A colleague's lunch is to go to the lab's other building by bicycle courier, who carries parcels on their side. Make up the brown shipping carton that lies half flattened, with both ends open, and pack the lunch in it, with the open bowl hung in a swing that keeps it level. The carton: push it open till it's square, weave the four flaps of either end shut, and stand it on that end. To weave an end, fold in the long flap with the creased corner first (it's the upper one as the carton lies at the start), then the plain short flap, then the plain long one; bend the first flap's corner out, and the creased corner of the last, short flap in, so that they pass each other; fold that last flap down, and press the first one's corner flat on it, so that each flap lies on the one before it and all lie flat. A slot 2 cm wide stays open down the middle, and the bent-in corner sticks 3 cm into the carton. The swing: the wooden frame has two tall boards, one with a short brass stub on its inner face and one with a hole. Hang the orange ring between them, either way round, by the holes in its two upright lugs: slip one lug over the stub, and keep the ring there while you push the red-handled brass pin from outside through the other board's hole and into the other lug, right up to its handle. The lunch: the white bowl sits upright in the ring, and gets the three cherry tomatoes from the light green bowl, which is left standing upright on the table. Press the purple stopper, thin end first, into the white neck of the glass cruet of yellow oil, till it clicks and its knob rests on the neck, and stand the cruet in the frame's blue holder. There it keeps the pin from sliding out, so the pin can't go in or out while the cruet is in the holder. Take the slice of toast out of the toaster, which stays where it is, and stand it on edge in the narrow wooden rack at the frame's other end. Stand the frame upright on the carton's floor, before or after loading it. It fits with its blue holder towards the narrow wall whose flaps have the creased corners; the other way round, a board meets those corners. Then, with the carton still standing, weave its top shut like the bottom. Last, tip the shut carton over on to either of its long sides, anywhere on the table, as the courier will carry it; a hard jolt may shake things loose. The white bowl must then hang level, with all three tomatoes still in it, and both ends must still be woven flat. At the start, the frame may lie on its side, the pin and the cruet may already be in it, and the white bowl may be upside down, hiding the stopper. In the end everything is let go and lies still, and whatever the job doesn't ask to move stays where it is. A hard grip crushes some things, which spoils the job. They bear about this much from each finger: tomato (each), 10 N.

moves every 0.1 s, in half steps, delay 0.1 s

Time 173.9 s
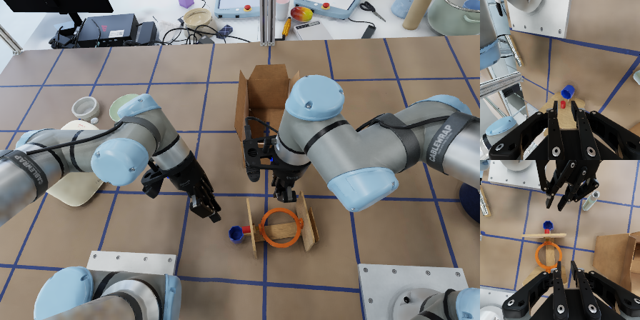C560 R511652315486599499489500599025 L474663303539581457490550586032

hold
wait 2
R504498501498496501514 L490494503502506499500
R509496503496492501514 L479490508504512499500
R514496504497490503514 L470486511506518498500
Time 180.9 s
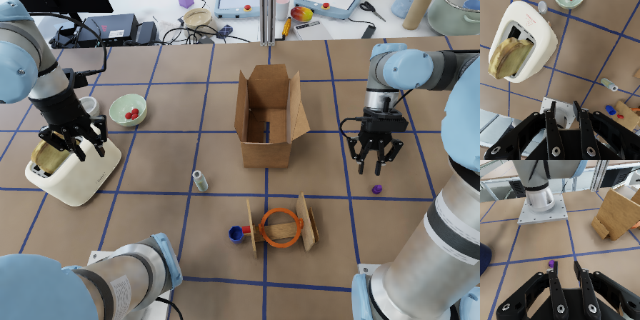C560 R578676335495575434401505512039 L401632333499597475597506522041

R534524509492482507500 L465486515508520498500
R536526510492480507500 L463484517508522498500
R538526509492478507500 L460482518508524498500
R539528511492478507500 L458482519508524498500
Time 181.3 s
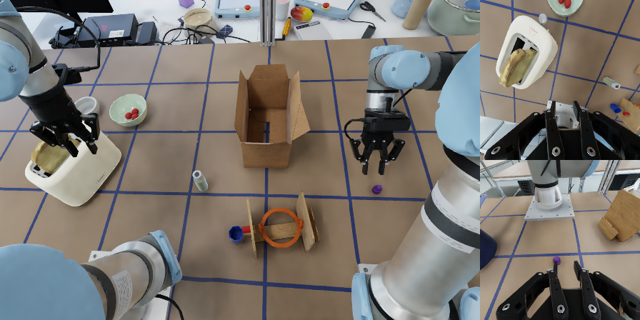C560 R582679336499573432400502505039 L397631335498598478599505514041

R532522509493482506500 L465486515506520498500
R523516506495486504500 L465486515507520496500
R513510502497492503500 L465486515507520496500
R506506500 L463484515507522496500
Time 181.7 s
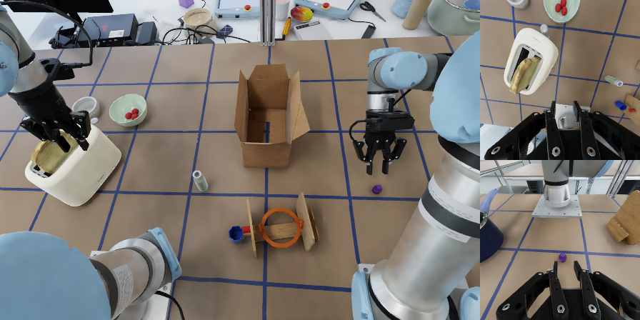C560 R586681338502571430400500497039 L392629336498598481600504505041

R504504499 L460484518507522496500
R502504499 L460484518508524498500
L467488516508520498500
L465488517508520498500
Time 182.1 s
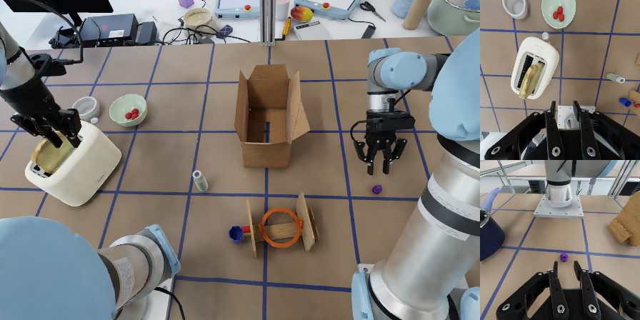C560 R586681337502571430400500496039 L387627338497599484600502496041

L465490517508520498500
L461490518507522496500
L458490519507524496500
L456490519507524496500
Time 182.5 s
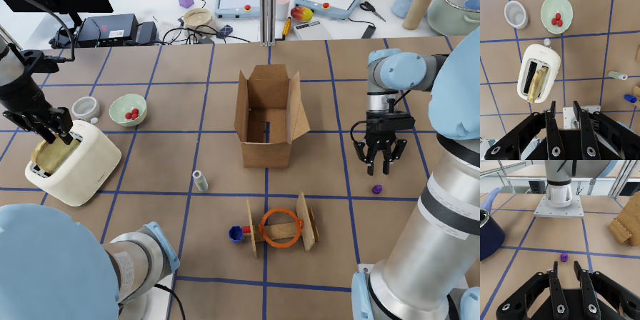C560 R586682337502571429400499496039 L383625340497599488599501487041

L465492517508520498500
L465494517508520498500
L465496517508520498500
L465498517508520498500
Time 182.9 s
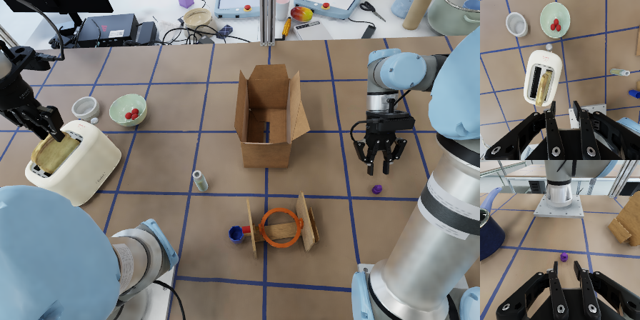C560 R586682338502571430400500496039 L378624342497600491598501478041

L465500517507520496500
L467500516505518496500
L469500514505516496500
L470500513506516498500
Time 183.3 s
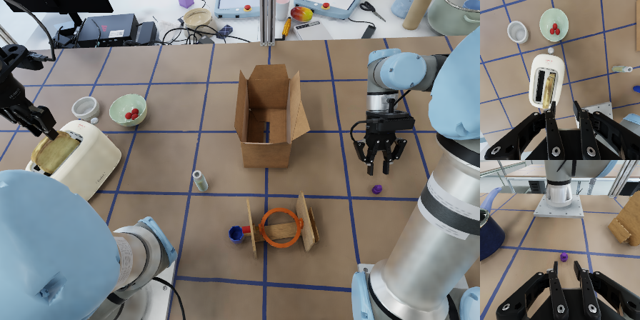C560 R586682338502571430400500497039 L374624344498600494596500471041

L478500511504512499500
L480500510504510499500
L482500510504510499500
L482502510504510499500
